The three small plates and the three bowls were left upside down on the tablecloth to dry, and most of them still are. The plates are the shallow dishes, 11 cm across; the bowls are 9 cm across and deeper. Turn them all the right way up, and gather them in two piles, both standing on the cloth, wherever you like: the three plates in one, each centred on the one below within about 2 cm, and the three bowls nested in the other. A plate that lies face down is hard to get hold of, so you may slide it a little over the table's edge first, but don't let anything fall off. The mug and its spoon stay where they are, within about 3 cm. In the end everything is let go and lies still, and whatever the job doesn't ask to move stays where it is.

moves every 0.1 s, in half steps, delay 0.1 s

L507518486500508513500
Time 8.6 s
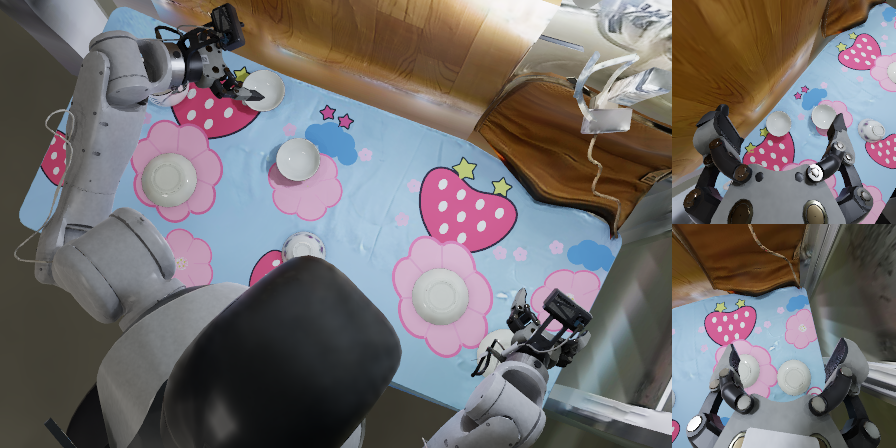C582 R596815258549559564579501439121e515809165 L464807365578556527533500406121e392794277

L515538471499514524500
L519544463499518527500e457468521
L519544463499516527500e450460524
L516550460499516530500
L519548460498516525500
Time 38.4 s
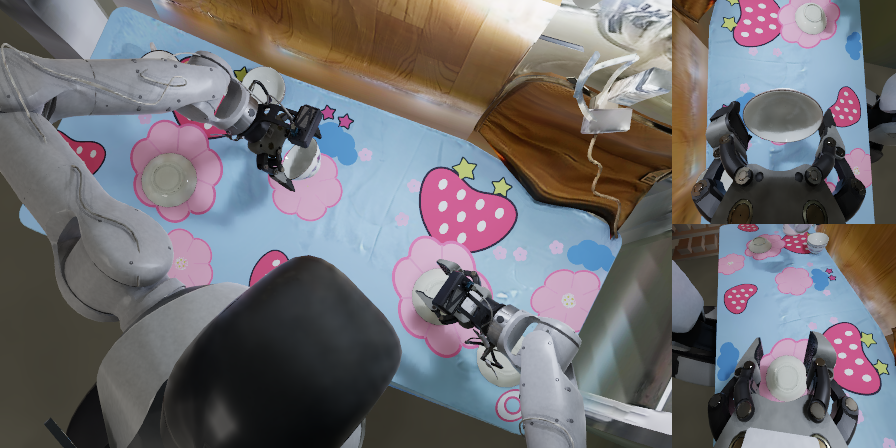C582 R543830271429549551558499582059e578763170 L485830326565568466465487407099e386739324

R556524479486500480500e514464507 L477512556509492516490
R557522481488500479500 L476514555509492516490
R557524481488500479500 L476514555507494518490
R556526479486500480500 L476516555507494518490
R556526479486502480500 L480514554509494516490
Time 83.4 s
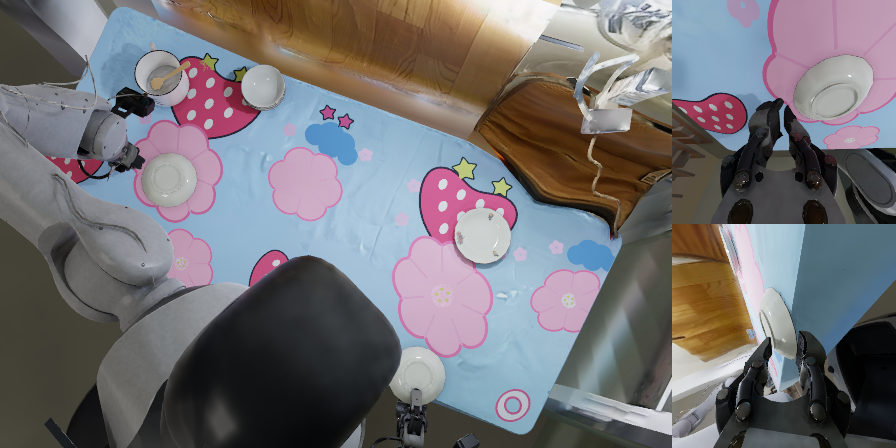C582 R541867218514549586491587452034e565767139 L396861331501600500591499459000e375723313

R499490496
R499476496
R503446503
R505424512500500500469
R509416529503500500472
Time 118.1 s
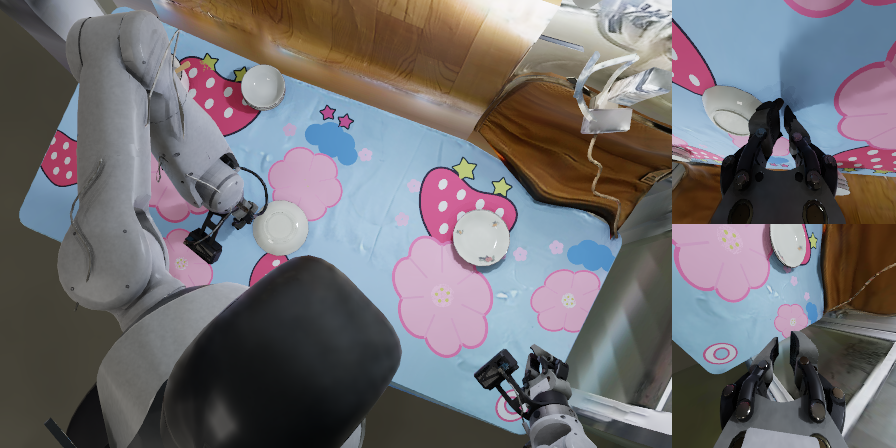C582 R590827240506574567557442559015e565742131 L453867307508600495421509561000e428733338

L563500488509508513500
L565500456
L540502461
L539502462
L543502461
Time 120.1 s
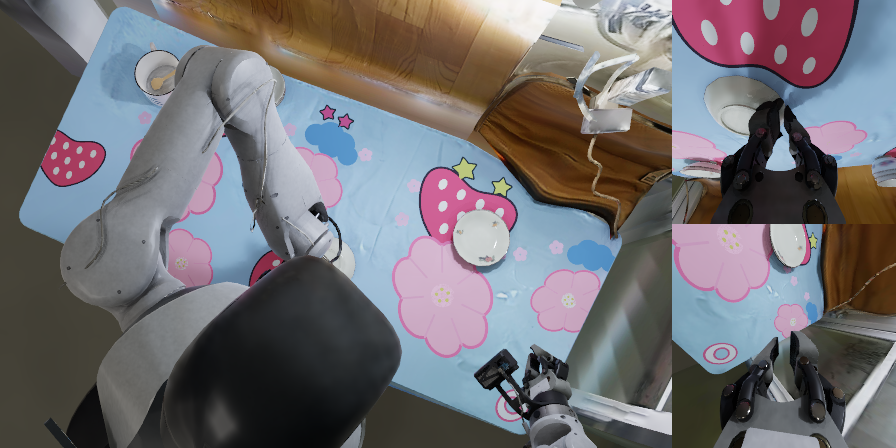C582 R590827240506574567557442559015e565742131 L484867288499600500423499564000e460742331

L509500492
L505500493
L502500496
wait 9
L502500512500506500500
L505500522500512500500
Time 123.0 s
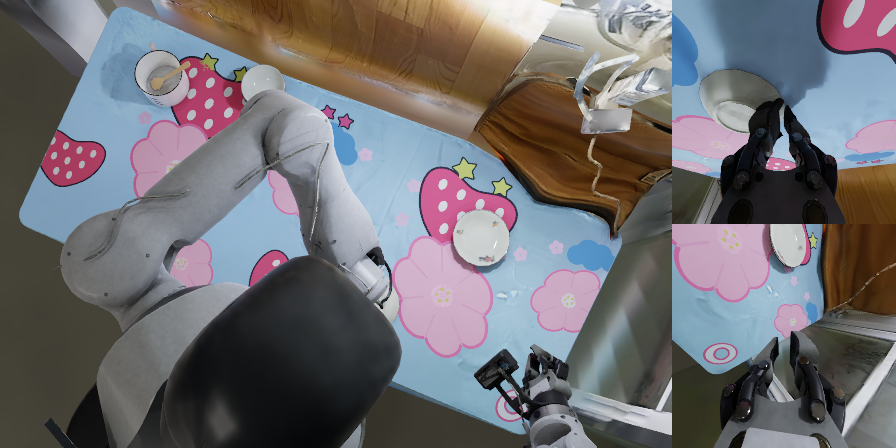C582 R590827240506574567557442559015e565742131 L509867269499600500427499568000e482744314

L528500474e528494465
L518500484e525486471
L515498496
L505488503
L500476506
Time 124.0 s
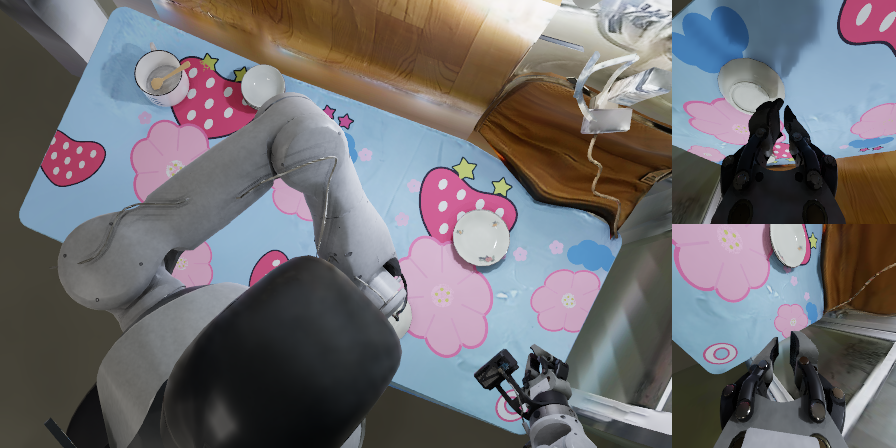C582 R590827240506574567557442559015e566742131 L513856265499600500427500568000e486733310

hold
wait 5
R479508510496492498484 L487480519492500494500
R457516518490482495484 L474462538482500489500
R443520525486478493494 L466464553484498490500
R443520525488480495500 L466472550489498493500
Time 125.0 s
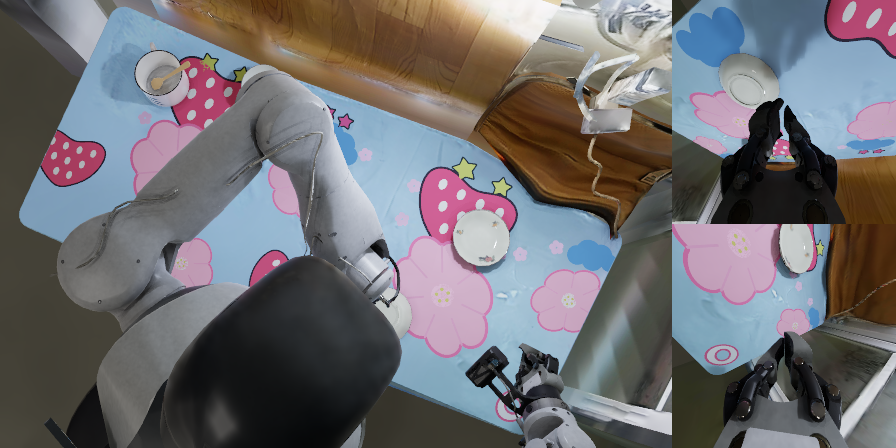C582 R584829242503578563549444567000e568742134 L510851270506599491427511568000e479727317

R441518526488480495500 L466478547492498496500
R441520524488480495500 L469480547492498496500
R440518525490480495500 L468480548492500496500
R441520524489480496500 L465480548493500495500
R441520524488480495500 L466482550493498495500
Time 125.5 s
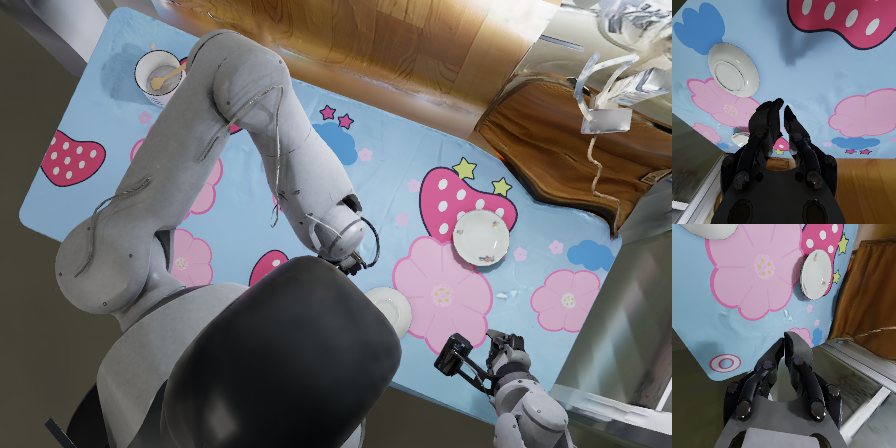C582 R572833248498583556537449578000e574741143 L502846280510598484428518567000e466720326

R443520525489480493500 L465484548495498497500
R440520525490480495500e521514553 L466484550495498497500
R441520524489482496500e520518554 L468482548495500497500
R440520525490482498500 L467484551495498497500
R440520525490482495500 L466484550495498497500
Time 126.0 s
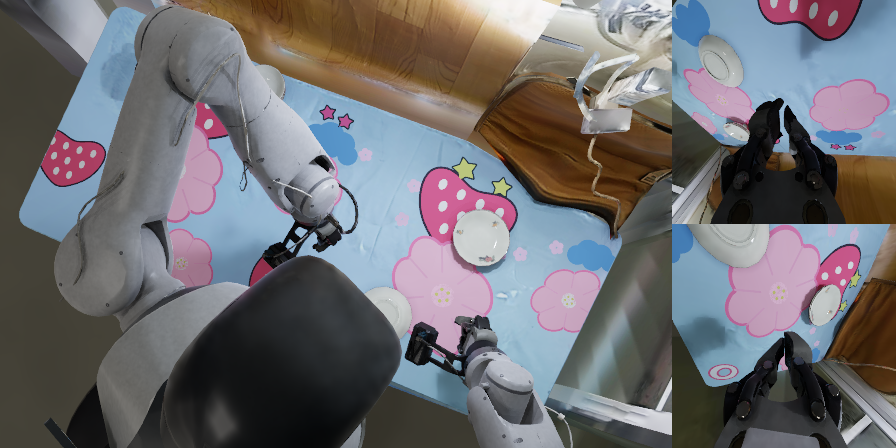C582 R558838254494589546520456588000e580743159 L493841293514596477429526565000e451713332

R444520524489482493500 L466484550495498497500
R443520525490480495500 L468484548495498497500
R445520525490480495500 L466486550495498497500
R444522524489482496500 L467486554496500498500
R445522525490482495500 L467486554496498498500
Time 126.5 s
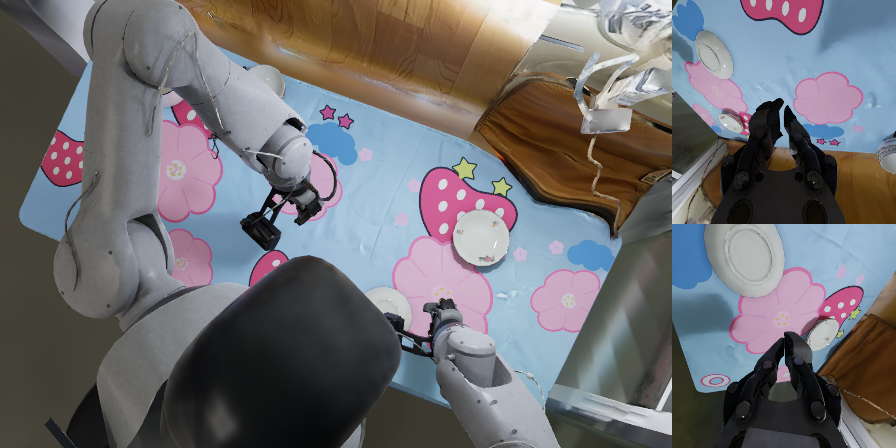C582 R545844259492593536504464593000e583746176 L484837305516594471429531564000e438708333

R445522525489480493500 L470486554496498495500
R444522524489480493500 L469486553496498495500
R444520527489480493500e486526573 L467486554497498497500
R444522524488478495500e481526574 L466486553496498498500
R444524527488478495500 L466486553495498497500
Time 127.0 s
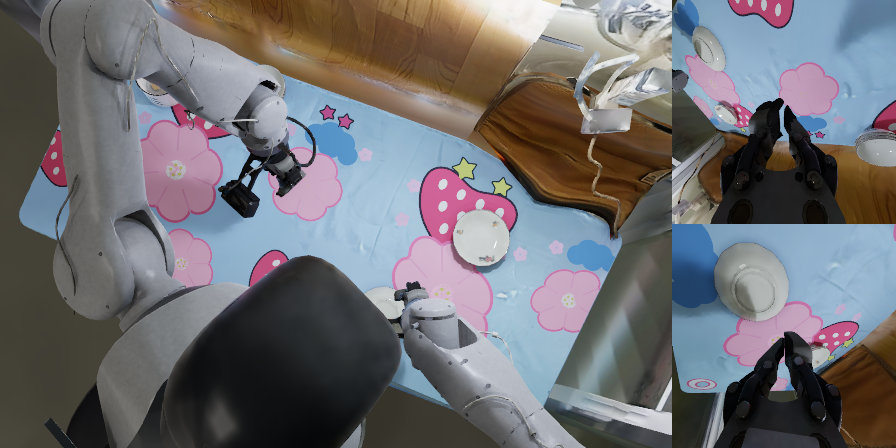C582 R532849264492597525486474596000e580750195 L476834316519592467430537562000e427705333

R448524526488478492500 L467488554496498495500
R445524525488476492500 L467488554497498497500
R450524521486476493500 L466488553496500498500
R457522521488478495500e459488582 L467486554495500497500e462508498
R465520517488478495500e455478580 L467488554495498497500e462512498
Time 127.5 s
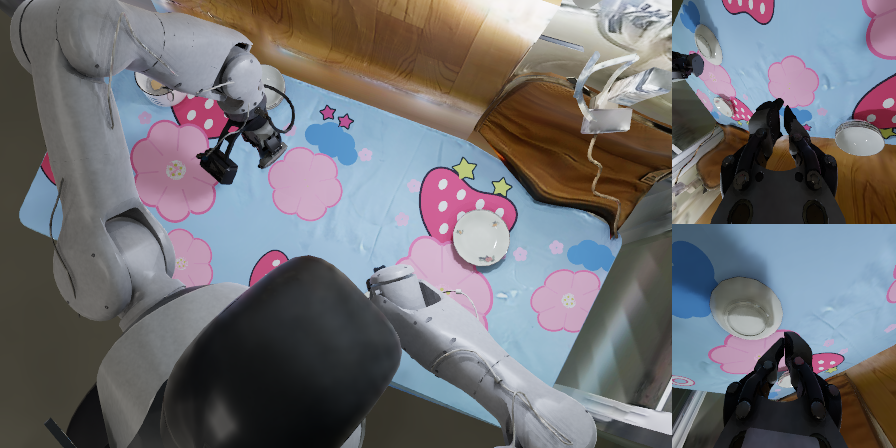C582 R520855269494599511467487593000e572753213 L468830329522590462432542560000e419705332

R475518516488476489500 L469488553496498495500
R483512511494486492500 L480494532
R484516509493488495500e465480545 L481494530499498498500
R485522504490486495500e457476552 L478492529496500498500
R492514509495486494500 L484496527
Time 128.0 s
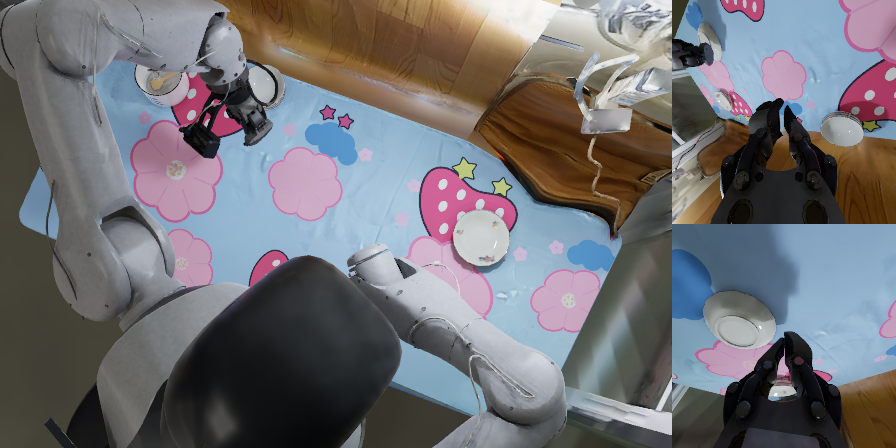C582 R516859271498600503454496589000e565749225 L462828336524588459433546558000e414707332

R497506505497494497500 L487496522
Re483472520 L484496519497498500500
Re483466523 L486498520
R505498503 L492500512
L491500508
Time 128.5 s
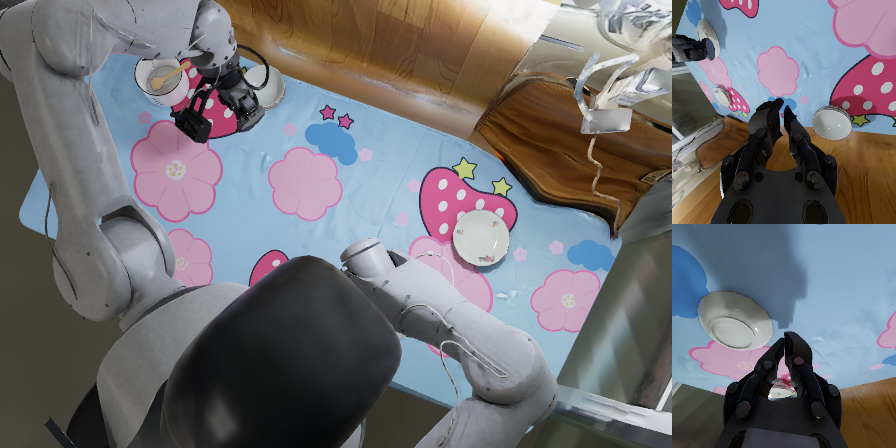C582 R515861272500600501451499587000e559744232 L459826342525587458433547557000e412708332

L489498509
Re486474514 L490498513
Re483470517 L493498514
R504498502 L492498512
L492500509
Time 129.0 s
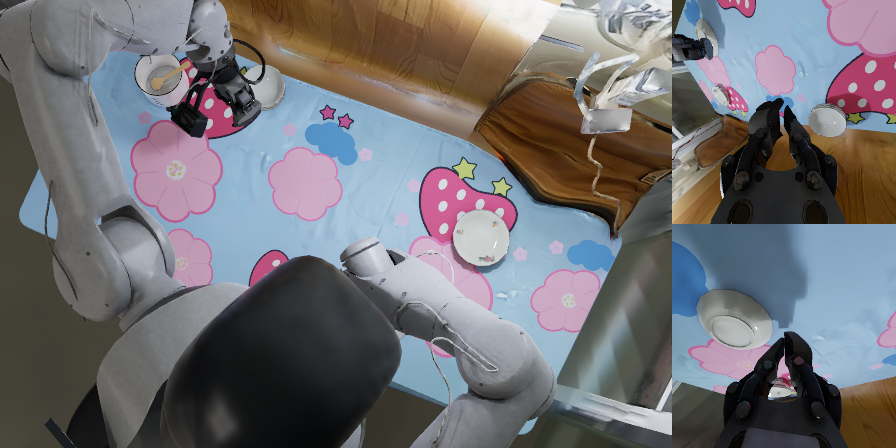C582 R515861272500600501451499587000e557742234 L458826344525587458433547557000e412708332

L494500505
hold
hold
hold
hold
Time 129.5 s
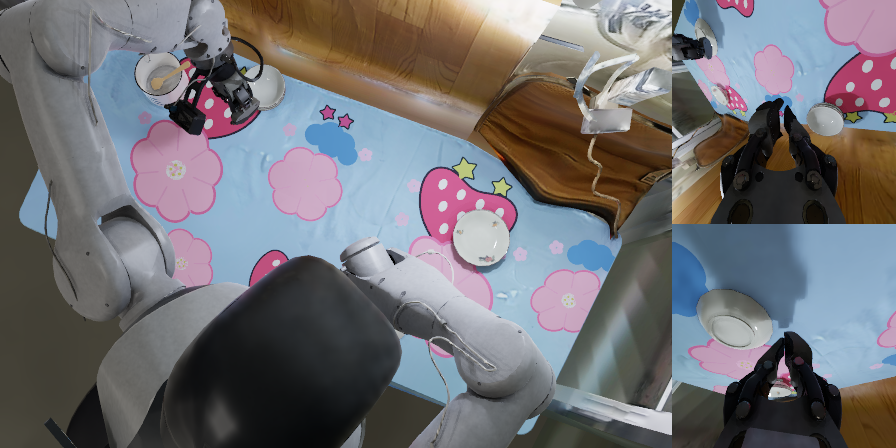C582 R515861272500600501451499587000e557742234 L457826345525587458433547557000e412708332

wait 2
R500516497
R499532496
R498534494
R496530495
R504518492
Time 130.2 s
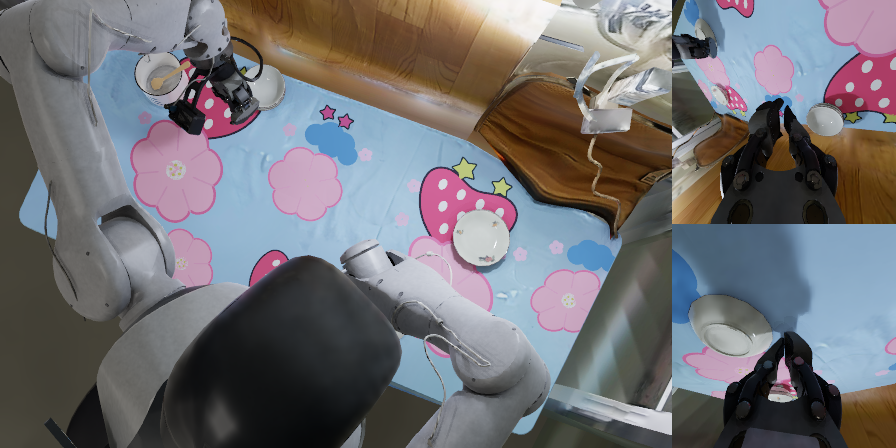C582 R515866272500600501451499587000e556744234 L457826345525587458432547557000e412708332

R507510484
R513504476
R518502469
R528502458
R531502450
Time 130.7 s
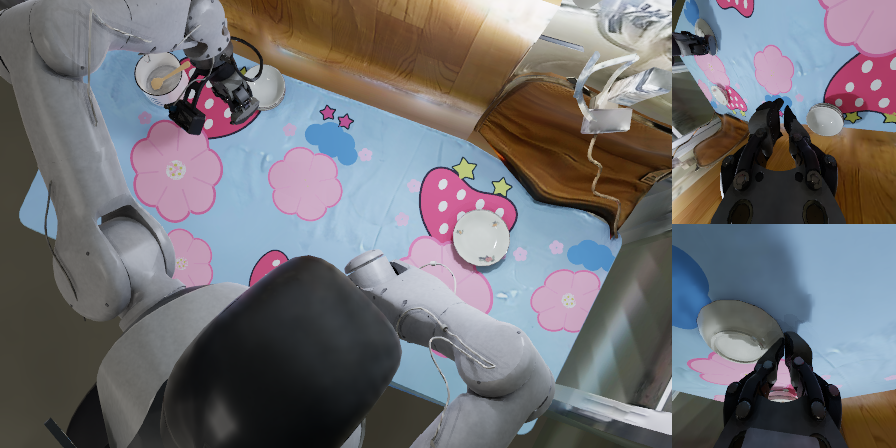C582 R518868266499600502450498587000e559745232 L457826345525587458432547557000e412708332

R524502464
R521500469
R519500470
R520500468
R516500473
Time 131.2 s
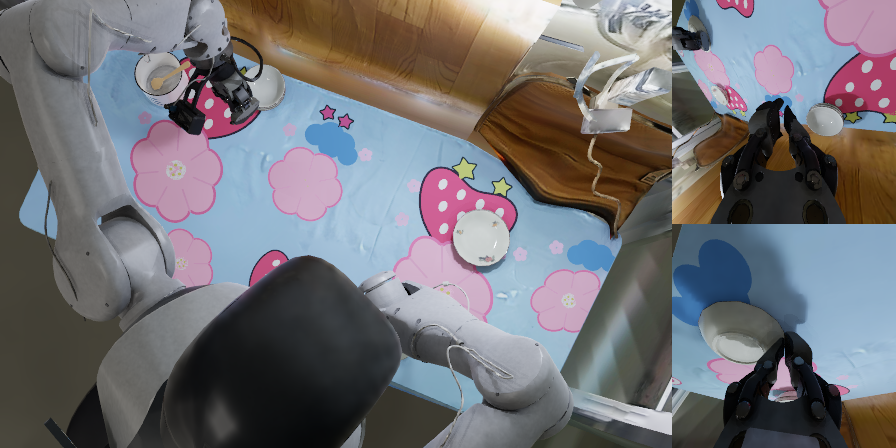C582 R523868257500600501451499587000e563743228 L457826345525587458432547557000e411708332

R514500480
R513500484
R511500485
R510502484
R510502484
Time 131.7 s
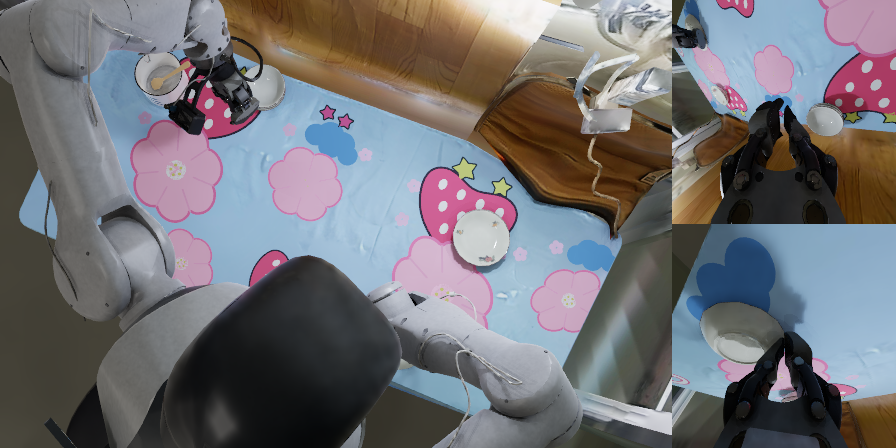C582 R525868254500600501451499587000e565742226 L457826345525587458432547557000e411708332

R510500484
R508500491
R505500496
hold
hold
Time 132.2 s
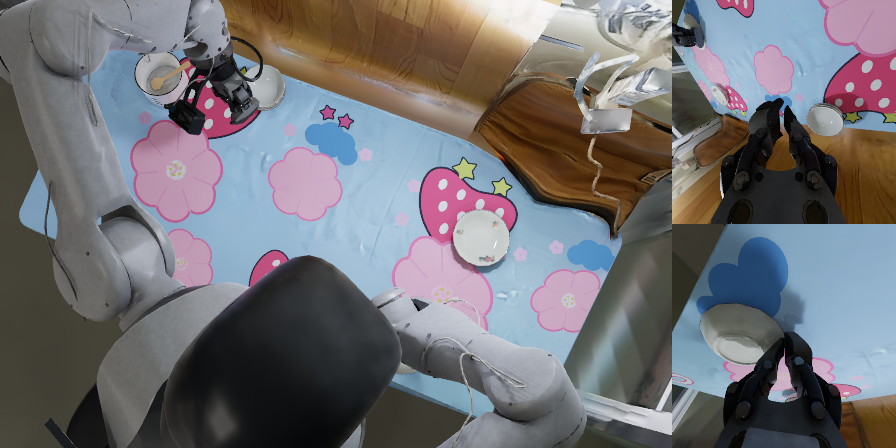C582 R526868252500600501451499587000e567741224 L457826345525587458432547557000e411708332

hold
R507500502500504500500
R509500508500508500500
R511500501500506500500
R511500491
R513500478
R515500469
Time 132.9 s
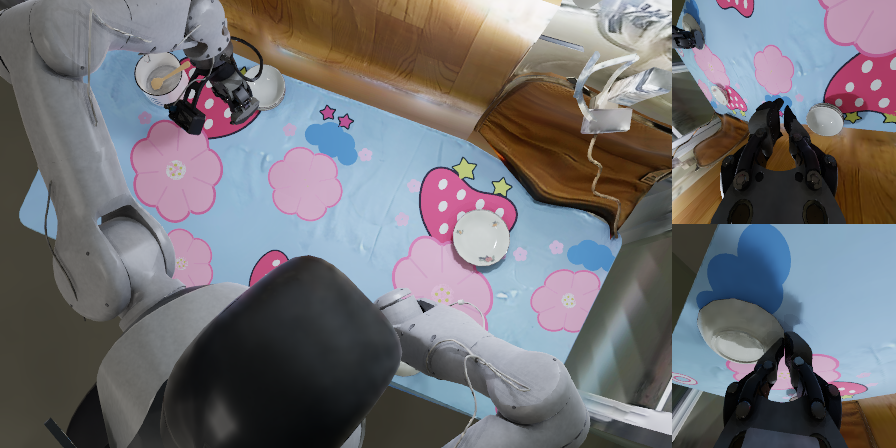C582 R529868251500600501453499588000e568741223 L457826345525587458432547557000e411708332

R519502463
R520502459
R523500457
R523500457
R520500462e520498468
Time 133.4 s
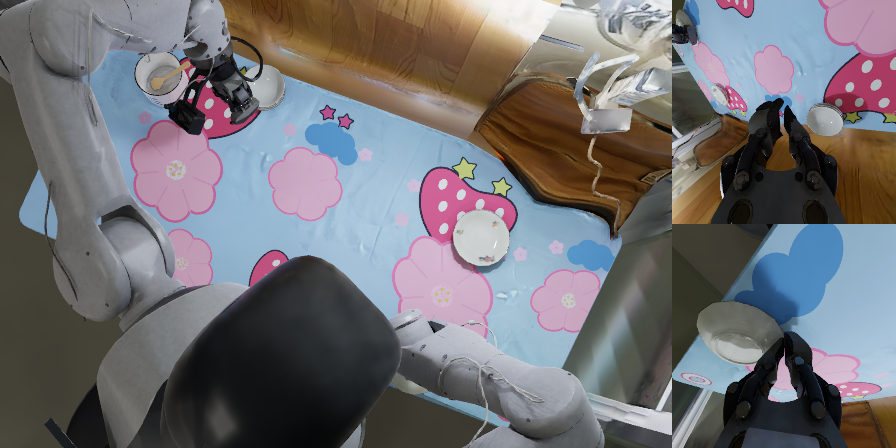C582 R534868242500600501453499588000e572739218 L457826345525587458432547557000e411708332

R516500466e518500469
R511500475
R506502482
R502488496
R498476501
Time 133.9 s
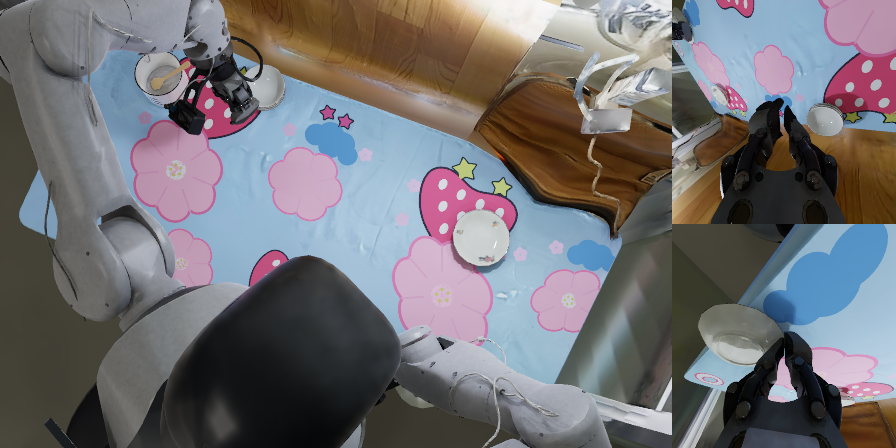C582 R536868236500600501453499589000e575737212 L457826345525587458432547557000e411708332

R500448506
R500428503
R501450504
R501482504
hold
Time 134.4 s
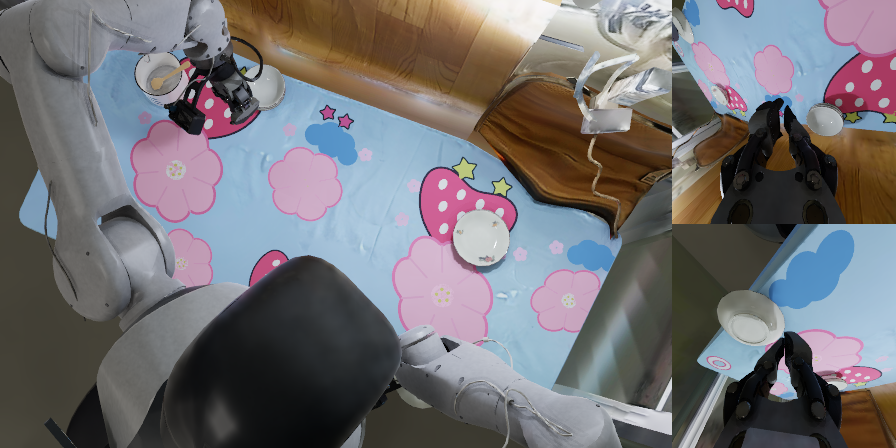C582 R536857236500600501453499589000e576729209 L457826345525587458432547557000e411708332

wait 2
R499478493511506501540
R499458483521512503540
R500462463526516506540
R502474456529518507520
R499488443526520506507
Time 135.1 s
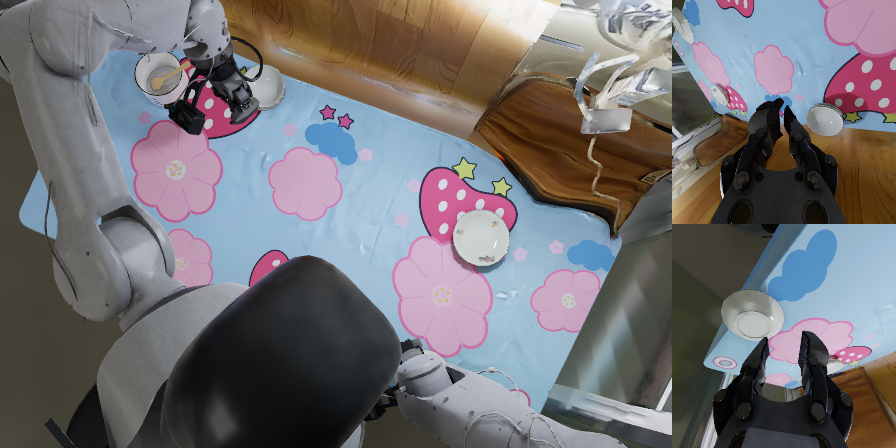C582 R536851233498598518461483590045e580726197 L457826345525587458432547557000e411708332

R498496439526520506500
R497504434525518508500
R498508433524518506500
R501514433522518505500
R497520432521518506500
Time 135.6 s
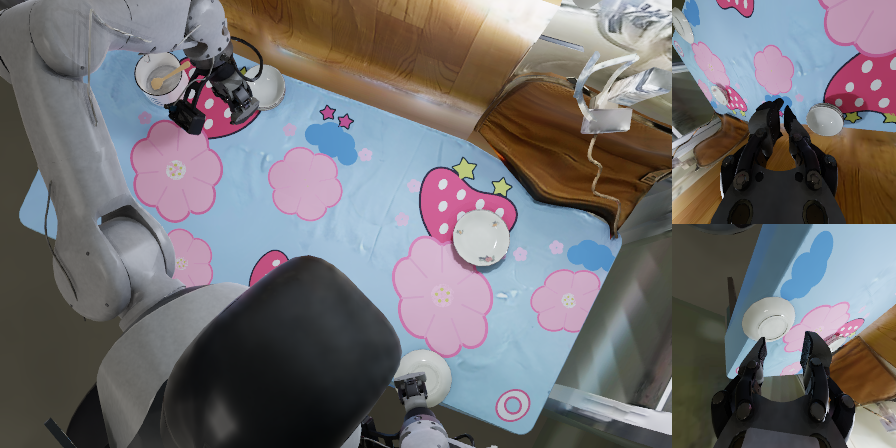C582 R536850219499589547476454586049e583731174 L457826345525587458432547557000e411708332

R501524433521518506500e493540427
R501526433521516506500e489542428
R504530434521518506500
R504534436522518505500
R505538441525518505500
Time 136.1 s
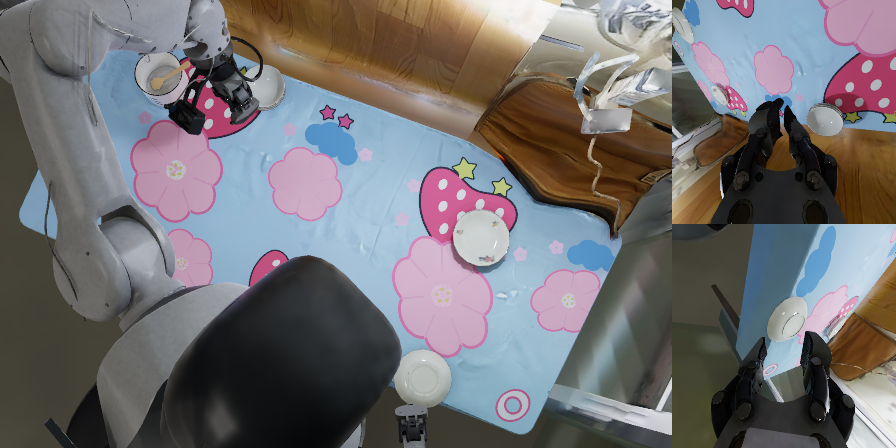C582 R537854206502575566490434575049e580743157 L457826345525587458432547557000e411708332

R504538446526520506500
R507538455526520506500
R504538465526518506500
R503538485525516505500
R496536501526514506500
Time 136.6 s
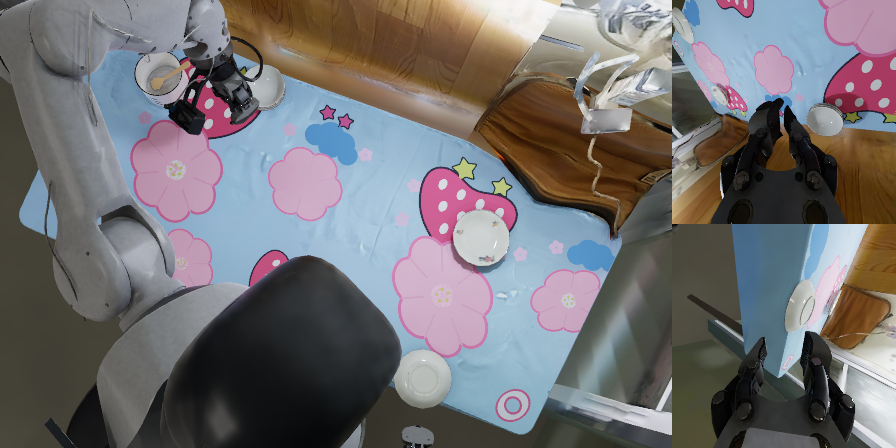C582 R541862200513554583505416554049e573758146 L457826345525587458432547557000e411708332

R492526515515508505500
R492520515e489522496
R498510520e492506491
R504506507
R500504506
